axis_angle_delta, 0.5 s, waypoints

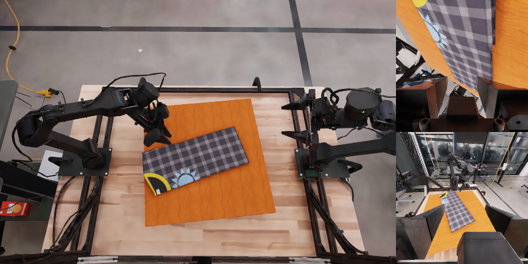R 25 -240 374, 12 94 -33, 99 -13 0, 80. L 40 132 188, -37 -66 -65, 84 6 -54, 41. Camera -307 19 1024, 41 0 -91, 1 -100 0

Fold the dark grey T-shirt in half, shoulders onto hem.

right position: 0.0 0.0 0.0
left position: -6.9 3.8 -1.3; rotation: -0.47 -0.34 -0.82 34.0; gripper: 4.2
